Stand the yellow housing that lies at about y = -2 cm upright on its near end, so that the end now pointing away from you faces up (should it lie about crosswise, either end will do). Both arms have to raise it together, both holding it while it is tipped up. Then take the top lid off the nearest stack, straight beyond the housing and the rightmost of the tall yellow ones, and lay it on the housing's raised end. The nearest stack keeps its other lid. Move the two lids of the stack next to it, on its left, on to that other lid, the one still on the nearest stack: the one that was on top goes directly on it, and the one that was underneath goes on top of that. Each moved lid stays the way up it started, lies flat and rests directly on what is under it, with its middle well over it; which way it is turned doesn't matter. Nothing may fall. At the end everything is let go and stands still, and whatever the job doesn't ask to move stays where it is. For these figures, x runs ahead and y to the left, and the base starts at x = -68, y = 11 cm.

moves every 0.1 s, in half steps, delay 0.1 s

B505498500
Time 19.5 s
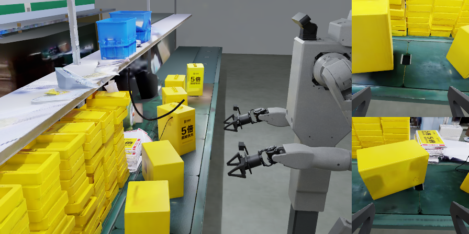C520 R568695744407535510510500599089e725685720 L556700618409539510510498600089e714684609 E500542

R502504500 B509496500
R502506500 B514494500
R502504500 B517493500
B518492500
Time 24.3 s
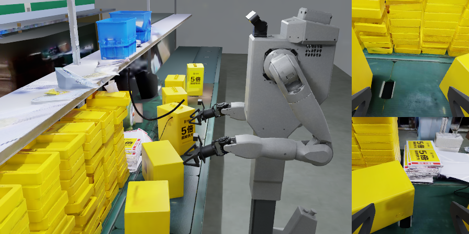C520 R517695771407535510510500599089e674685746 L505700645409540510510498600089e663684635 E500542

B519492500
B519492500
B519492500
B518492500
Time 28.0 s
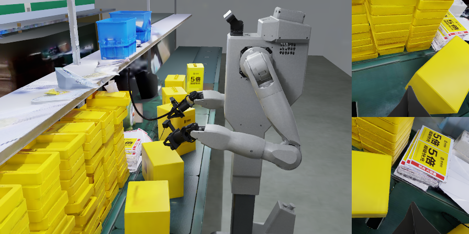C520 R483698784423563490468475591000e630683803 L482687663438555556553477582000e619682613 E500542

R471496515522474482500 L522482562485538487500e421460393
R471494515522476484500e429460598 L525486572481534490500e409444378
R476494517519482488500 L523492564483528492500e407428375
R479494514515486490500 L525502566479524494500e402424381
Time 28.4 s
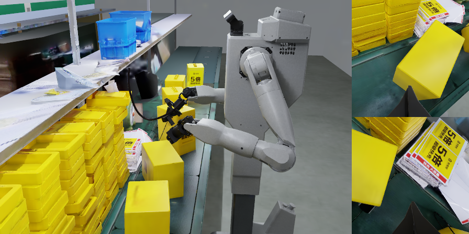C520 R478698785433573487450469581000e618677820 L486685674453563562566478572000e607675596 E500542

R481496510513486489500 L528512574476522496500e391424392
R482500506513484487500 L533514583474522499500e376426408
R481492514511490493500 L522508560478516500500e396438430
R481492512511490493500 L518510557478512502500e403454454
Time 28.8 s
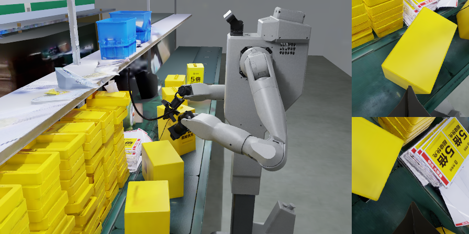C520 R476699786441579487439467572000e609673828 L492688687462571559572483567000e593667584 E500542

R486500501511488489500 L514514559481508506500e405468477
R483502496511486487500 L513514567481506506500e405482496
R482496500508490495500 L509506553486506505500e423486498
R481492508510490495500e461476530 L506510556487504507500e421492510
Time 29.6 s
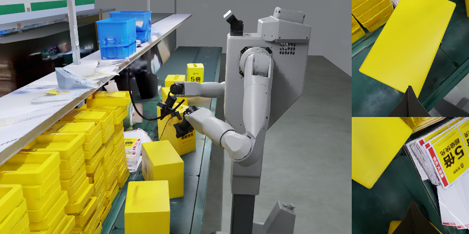C520 R471700787456589489423468555000e594669833 L499697706462580546576499564000e568663584 E500542

R484500506513486491500e461486508 L503516566491500509500
R482502504513484487500e454488505 L505520572491498509500
R478492504508490495500 L507512554494500505500e456514539
R478492500508490495500 L507514552496500504500e460512538
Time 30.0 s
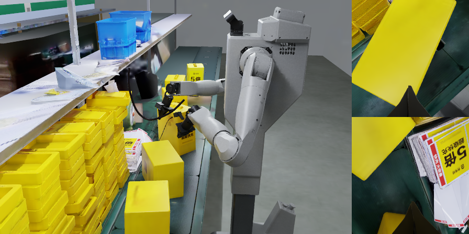C520 R469701787464593492416471545000e586665836 L503703718459582541577506564000e560669594 E500542

R486502501511486489500 L493516549493496511500
R482502502515484486500e453492495 L501528564493496511500
R477488508510490495500e470506485 L520520558e479522548
R476492498508490495500 L517524553498500502500e480518544
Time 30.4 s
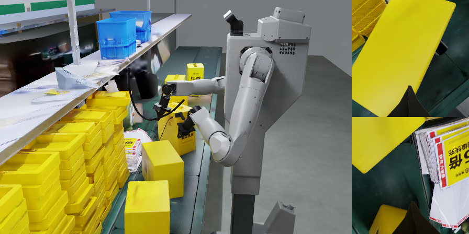C520 R466701788471596498410474535000e579663836 L504708729454581537575513565000e555674604 E500542

R485506491509486489500 L497526549495494509500
R479504496513484489500 L492530561497492512500
R478492502510490495500 L516522557
R476492500510490495500e467496487 L517528551502498504500
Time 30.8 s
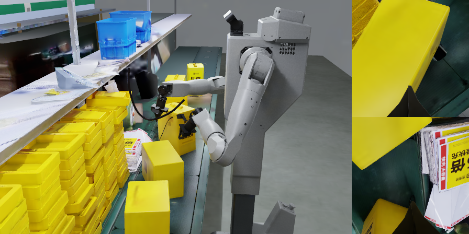C520 R465703787479598501405479525000e572662834 L504713738449579534572518567000e554679614 E500542

R481504494511486491500e460496486 L503534550501492508500
R480510486511482487500 L504542560501490508500
R485502489507488491500 L517528552
R477496494510490495500 L511526549505496506500
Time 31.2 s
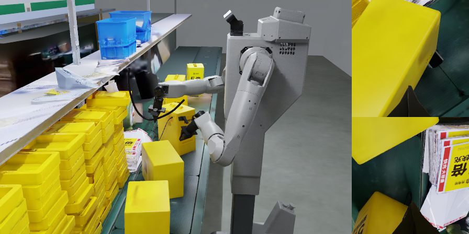C520 R462705785487599506402486514000e565661832 L505720748444577531568521570000e556683624 E500542

R479504490511486491500 L499534550507492509500
R476512484513484487500 L498548557507490511500e547532564
R480504484507490493500e457476496 L509530547507494505500e555532551
R479508474507488493500e451474493 L517536547512492503500
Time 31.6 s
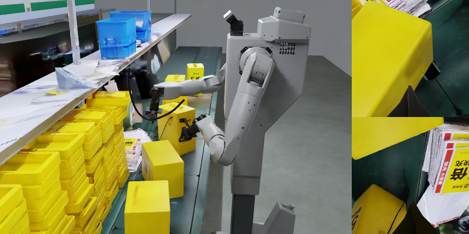C520 R459708782493599513400492504000e557659829 L502726756435570530561524576000e560687633 E500542

R475514472513486491500 L510544553519492506500
R467518469515484488500 L493550553519490510500e556524557
R468526445513482487500 L493542549521490508500e568524557
R472532439513482487500e431484451 L503540550525488505500e568520553
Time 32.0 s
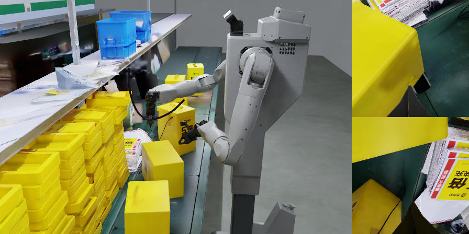C520 R455713777500598522400502493000e547656824 L499733765428560535554517583000e568691641 E500542

R472530443511484489500e433478455 L515544547523494504500
R475506468506490495500e457482474 L508524523510496501500e514504521
R477492488 L499508508504498502500e509502511
R488492501e490488501 L492498501e494498501
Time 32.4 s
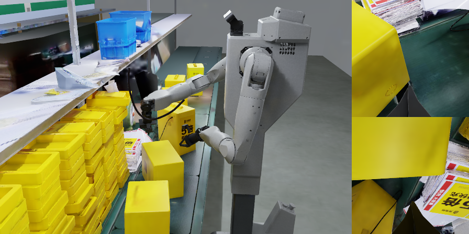C520 R452717768503596527401508485000e538655816 L502739771426556538551509585000e575693648 E500542

R491508489504496496500 L495506507506498501500
R488516479507492493500 L499514512510498501500
R488508481504494496500e476488482 L495508507506498501500e496500504
R491506475502494498500e474484487 L497504508506498501500
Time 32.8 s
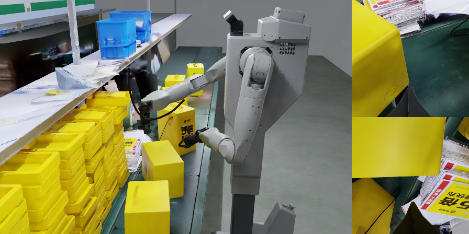C520 R451720766506595530402511482000e535653814 L501741772425554539550506586000e575693648 E500542

R486502483504494498500 L493502511508498503500
R483502490504496500500 L495506511508498503500
R491502489e483488492 L499504506e494500503
R497504488502496498500e481484494 L499502506
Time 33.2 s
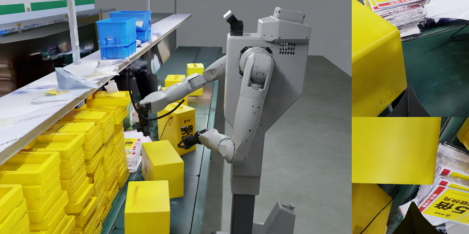C520 R450721764506595532403513479000e531651811 L500742773424550541549503587000e574693649 E500542

R493502491502496498500 L497502506504500502500
R487500489504496498500 L492502505506498501500e509502507
R488504485 L494504505506498501500
R493502489e481482494 L498502504e492498503
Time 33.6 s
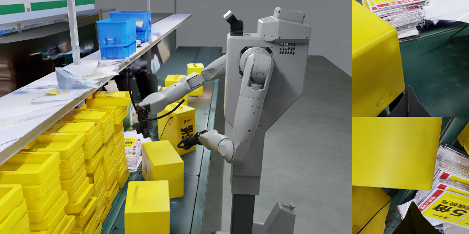C520 R448722762507594533404515478000e529649810 L498742774423548541547500588000e574693650 E500542

R497504492502498498500e482476500 L507504507
R492494499 L502502504
R486490501 L490494499
R494494499 L492496499
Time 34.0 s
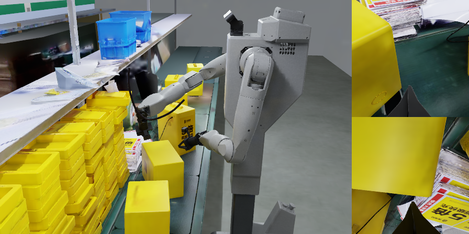C520 R449724761508593535404517477000e526647809 L500744775424549543548499588000e574693650 E500542

L496496500
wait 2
R477518488 L487502495
R458536478502502496500 L477506490
R467528477 L481504492
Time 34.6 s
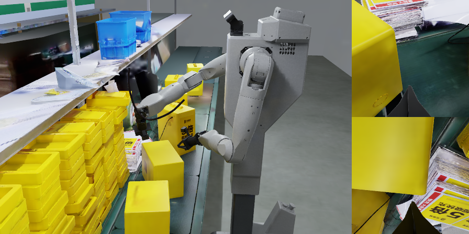C520 R444727762509593536404518479000e525648805 L498743775423548543548499588000e573693650 E500542

R485526475499500494500 L481504490e516502502
R490534485499500492500e478494458 L479508490e521504504
R494552501503504490500e479498452 L482514486
R498548504505504489500 L491516491
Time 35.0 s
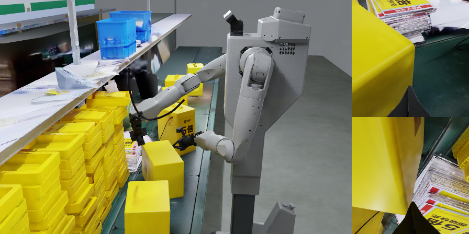C520 R443735759515592536405524480000e521649795 L492744772422547542547500588000e573693651 E500542

R498530496501502494500 L493510495
R505530491501500494500 L491508495
R510534495501502492500 L487508493e510502503
R508532499501502492500 L485504493e510502503
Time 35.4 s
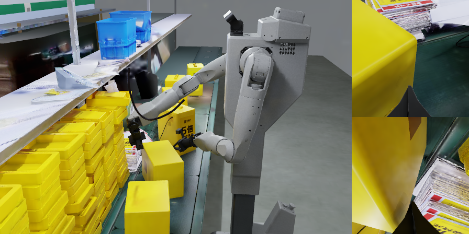C520 R441740759519591537405527482000e519650788 L490745771423547543548499587000e573693651 E500542

R508528497501502494500e493500475 L491506493
R506520497e492496483 L504510498
R506506501 L500506496
R510500503 L495504494
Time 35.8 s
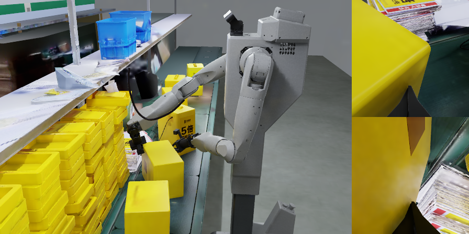C520 R443745758521590537406530482000e519651784 L488745770423547543548500588000e574693651 E500542

R513500509 L491502493
R519502512 L489500493
R519500512 L487500491
R515500512501502494500 L489500493
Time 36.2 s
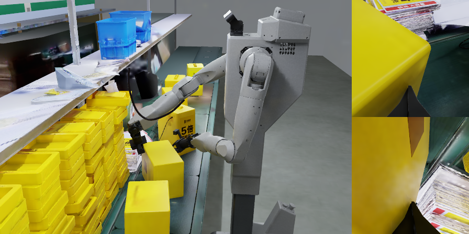C520 R443744758519591536405527481000e519651786 L488745770424548544549499587000e574693651 E500542

R515502510501502492500 L489500493e506500501
R517502508501502492500 L489500493
R517502508501502494500 L491500493
R517502508503502494500 L491500491
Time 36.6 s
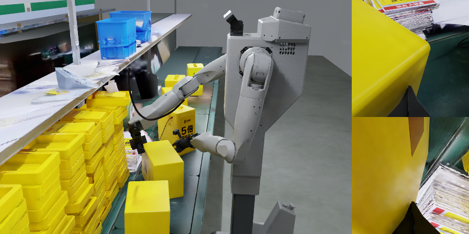C520 R443744758519591536406527481000e520650787 L488745771424548544550498587000e574693651 E500542

R515502510503502494500 L491500491
R515502507501502494500 L491498491
R513500507 L493500493
R513502507 L493500493
R513502505 L493498493
R513500507 L493500493
R513502507 L493500493
R513502507 L493500495
R513500505 L495500494
R513502507 L495500494
R513502507 L493500495
R513502505 L495498494
R513502505 L495500494
R513502507 L495500494
R513502507 L495500494
R513502507 L495500494
R519502506 L481494488
R525504506 L466488481
R526492497501502494500 L465474475504498504500
R527478489503504492500 L465460469509496507500
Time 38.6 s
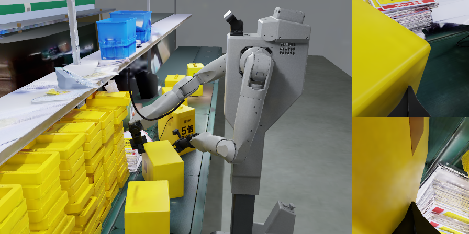C520 R443744758517591537405526481000e520650788 L488745770427550547552496586000e574693649 E500542

R534462478503504490500 L463442456513494511500
R537452472503502488500 L462430444517492512500
R540442464498504484500 L469424437522492514500
R542440459496504482500e482466516 L473424432524490514500
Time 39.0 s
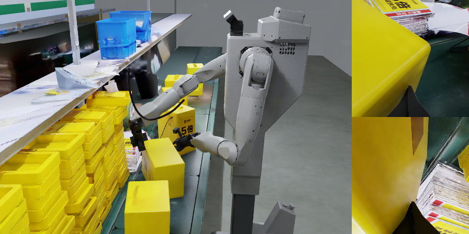C520 R445735752517591537405526481000e518647791 L489737765427543553553488584000e577693640 E500542

R545434449490504481500e482462518 L476422422526490515500e533492434
R546428443486504481500 L479420416530490515500e539488430
R550432437486504481500 L485424409530488515500
R552436434486502481500 L488430407530488515500
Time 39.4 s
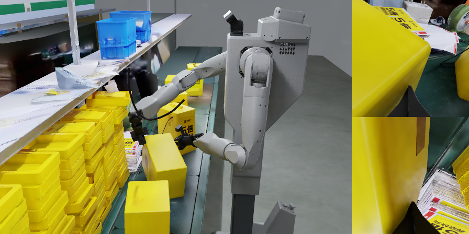C520 R448722741521593529406527479000e515641794 L492725754425528559554474580000e584691628 E500542

R550446435486502483500e483468506 L487438409523488512500
R548452437484502484500e480464504 L487446413517488510500
R543458445486500483500 L482454423513488509500
R542462441484500484500 L484456421511490507500
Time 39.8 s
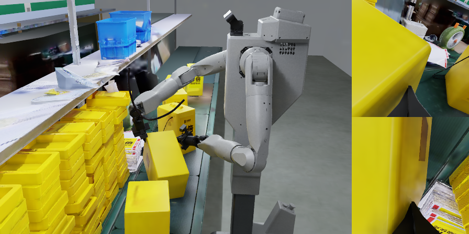C520 R452713730524595519407528477000e513636794 L496716743423517562555467577000e590687615 E500542

R544462435478500482500 L487456417511490505500
R542466437478498482500e490482499 L488460421509490505500e525476449
R544472435480498484500e487480495 L492464420507490505500e529474451
R543470429478498484500 L497466418509488505500
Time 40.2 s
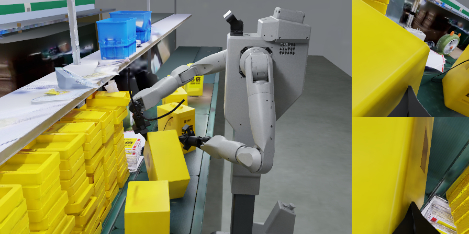C520 R454707719529596506408529474000e512635794 L499710731423513562555464575000e594681604 E500542

R545472427478496484500 L497466418511490505500
R546478421476496484500 L497468418502492504500
R548482419474496485500e496500484 L501472415496492500500
R548484421474496487500e495496486 L502474419496492498500
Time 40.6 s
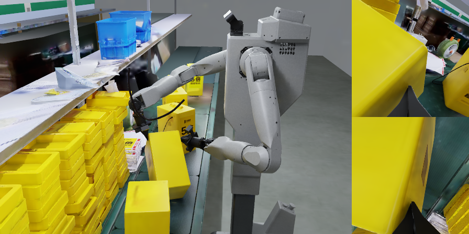C520 R458702706533594490409529470000e511635791 L502706718422511561554464576000e598674593 E500542

R546488423476494486500 L502480419492492499500
R546494419476494486500 L503484417488492499500
R548498421476496484500 L502486421488494497500
R548504419476496484500 L504490419488494497500e512442444
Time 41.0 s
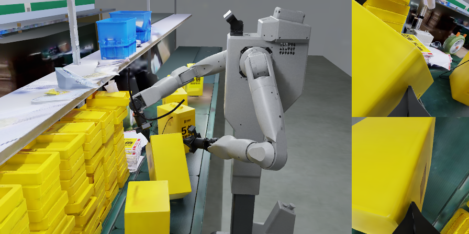C520 R461700693537590476411527464000e511637788 L506703704421517559553469579000e600663581 E500542

R548508417474494485500e506526465 L506492419488494497500e513438446
R548510421476494486500e507524467 L506496423490494497500
R548514423479494488500 L506498425488496497500
R550520418476494486500 L506502423488496497500
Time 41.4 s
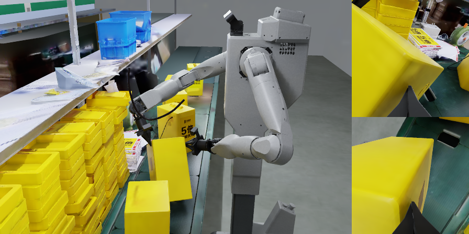C520 R464700680541583462412525459000e512641782 L509703691422525558552475582000e601651571 E500542

R548522423476494486500 L506502427488494497500
R550526424485494490500 L506506427490494497500
R550530422493496491500 L506510427492496497500
R546528437497496492500 L504508441494496499500
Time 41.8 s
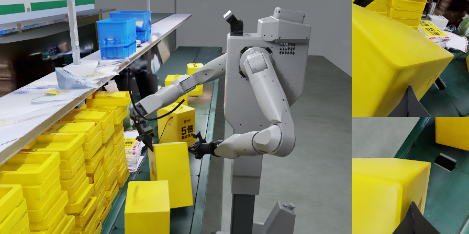C520 R467703667544576453413523456000e514646774 L512705678422531555551480584000e599639563 E500542

R546532437499494494500 L504512441e498456478
R547536431499494494500 L503514435
R541528452501494494500 L499510454
R541530454502494496500 L502512458
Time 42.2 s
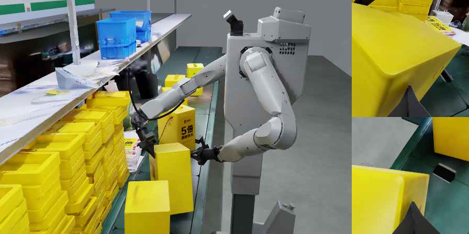C520 R470707655544576452413523456000e515649764 L515709667422533553550482585000e598630558 E500542

R541530452501494494500 L502516456
R537532446501494494500 L505520451
R537534446502494496500 L508520455
R536524458502494496500 L507512471
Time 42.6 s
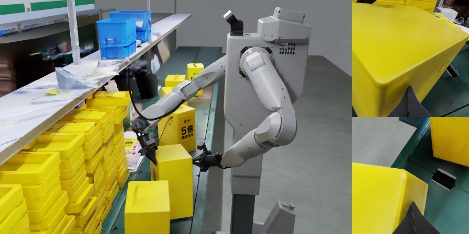C520 R472713647545576453413524456000e516650756 L517714658421533552549483585000e598625556 E500542

R533514469499494494500 L504506483
R516504476497494494500 L510502495
R502502480500494496500 L519502506
R488488485498500504500 L544490514
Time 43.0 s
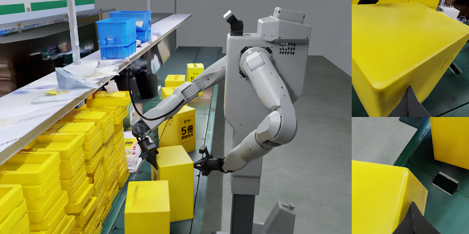C520 R473715644548575454415526455000e517650751 L518715655420532551549484586000e598623556 E500542

R479478488497506510500 L562480522
R483476490495506511500 L561486528506504495500
R475448511495510515500 L571466529503506494500
R465414528494514519500 L583438528501504494500
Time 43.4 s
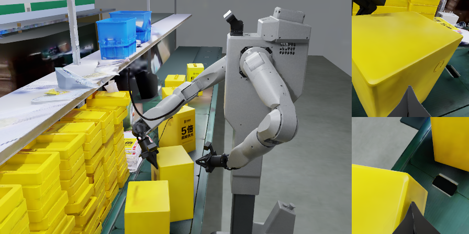C520 R473711644544576452413523456000e516649753 L523709656417529547545485588000e597619554 E500542

R466432525495510515500 L573452531503510494500
R471470513497506510500 L544492520503508492500
R483496496499504506500 L523514506501502492500
R497502488 L521508510503504494500
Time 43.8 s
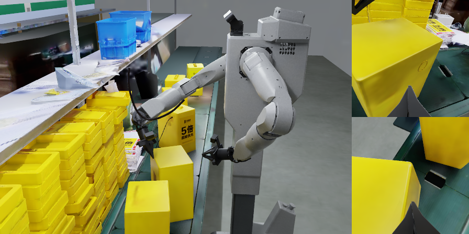C520 R468702649539577449411518459000e514648762 L530702659419530550548484586000e595613553 E500542

R495500486499502506500 L521506512503504494500
R493498489499502506500 L521506512503504494500
R495498492 L515504509
R498498496 L511502507
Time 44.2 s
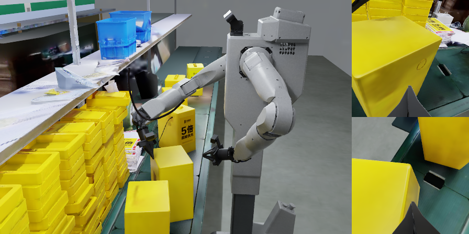C520 R469702648538577448410517459000e514648761 L531703659420530551548483586000e595613553 E500542

R496498496 L506502503
L504502504
hold
hold
